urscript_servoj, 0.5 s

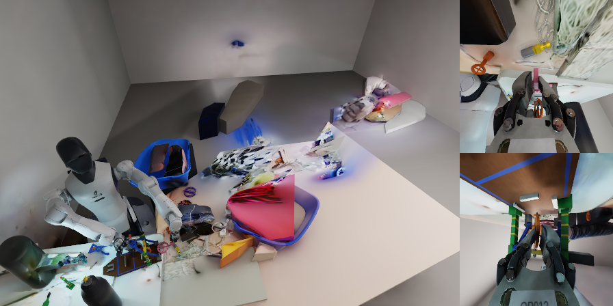R joints -157 98 123 -80 -135 5 -6, 489 136 135, 31 58 -76, -87 48 2, 7. L joints -7 -71 80 -35 -123 53 -51, 545 361 113, -3 -16 -99, 98 -18 0, 10. Camera 1532 217 1658, -66 42 -62, 53 85 0
servoj([-2.7335, 1.7063, 2.1505, -1.3951, -2.3648, 0.0794, -0.1032]) # right
rq_move(240) # right
servoj([-0.1164, -1.2386, 1.4032, -0.6143, -2.1504, 0.9297, -0.8984]) # left
rq_move(235) # left

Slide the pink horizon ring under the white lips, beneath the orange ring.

servoj([-2.7374, 1.6987, 2.1491, -1.4322, -2.3792, 0.0319, -0.0308]) # right
rq_move(255) # right
servoj([-0.1644, -1.2493, 1.3751, -0.7204, -2.2260, 0.9281, -0.7743]) # left
rq_move(255) # left
